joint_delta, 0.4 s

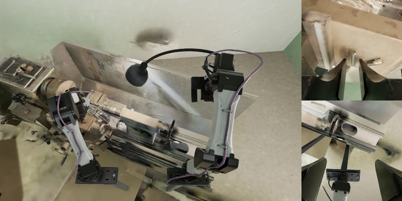R joints -11 86 111 -88 -5 -10, 277 -273 297, 45 0 -89, 1 -100 0, 87. L joints 24 137 84 -31 -11 34, 349 437 -106, 1 21 -98, -17 -96 -21, 22. Camera -106 -45 925, 51 1 -86, 1 -100 0

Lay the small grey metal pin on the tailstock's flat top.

L503503498507512507489
